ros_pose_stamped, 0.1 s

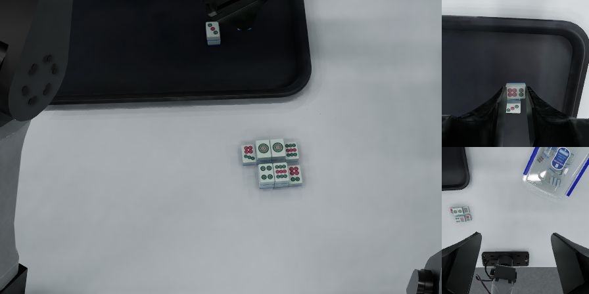R 271 -275 314, 49 0 -87, -1 -100 0, 87. L 387 -40 63, 8 -55 -83, -99 -10 -3, 23. Camera -114 -1 717, 43 -1 -90, 0 -100 1
right_pose: {position: {x: 0.2711, y: -0.2751, z: 0.3137}, orientation: {x: 0.968, y: -0.005, z: 0.251, w: 0.000}}
right_gripper: {position: 0.0870}
left_pose: {position: {x: 0.3866, y: -0.0398, z: 0.0632}, orientation: {x: 0.705, y: -0.647, z: 0.225, w: 0.184}}
left_gripper: {position: 0.0225}

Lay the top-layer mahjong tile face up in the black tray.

right_pose: {position: {x: 0.2709, y: -0.2750, z: 0.3138}, orientation: {x: 0.968, y: -0.005, z: 0.251, w: 0.000}}
left_pose: {position: {x: 0.3894, y: -0.0370, z: 0.0509}, orientation: {x: 0.701, y: -0.648, z: 0.220, w: 0.201}}
left_gripper: {position: 0.0120}
